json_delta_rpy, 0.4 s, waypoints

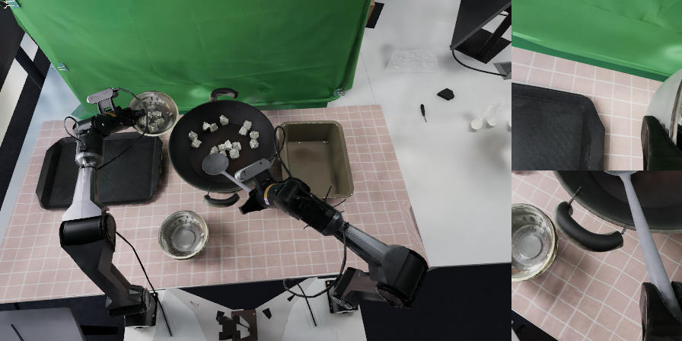R 232 -58 256, 39 32 -86, 52 -85 -8, 15. L 533 308 244, 71 -13 -69, 9 -96 27, 5. Camera -94 -42 1026, 46 -2 -89, -6 -100 -1

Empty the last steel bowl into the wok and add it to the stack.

{"right": {"grip": 0.00}, "left": {"position": {"x": 20.4, "y": -124.4, "z": 47.0}, "rotation": {"roll": 31.7, "pitch": -3.2, "yaw": -31.0}, "grip": 0.00}}
